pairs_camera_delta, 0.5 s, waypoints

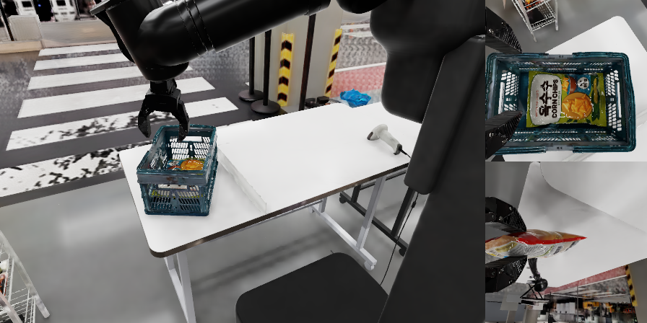R 866 -146 1237, 42 1 91, 25 -96 -11, 34. L -228 -66 887, -14 76 63, 99 14 6, 83. Camera 660, 1 -84 -55

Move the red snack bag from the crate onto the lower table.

R: position x=+55 y=+41 z=+32 rotation rx=+2.7 ry=+5.5 rz=+1.4 grip=-2 | L: position x=-2 y=+64 z=+11 rotation rx=-9.3 ry=-6.0 rz=+4.9 grip=+1
